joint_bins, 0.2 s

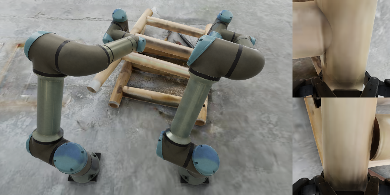R joints 66 -54 79 -124 -83 -2, 748 -420 100, 18 7 -98, 34 93 13, 71. L joints 67 -53 81 -135 -84 3, 772 115 107, 31 -1 -95, 40 91 12, 76. Camera -155 -17 952, 52 -1 -85, 1 -100 2

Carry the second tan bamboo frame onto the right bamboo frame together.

128 129 128 127 128 128 91 128 129 129 127 128 128 105
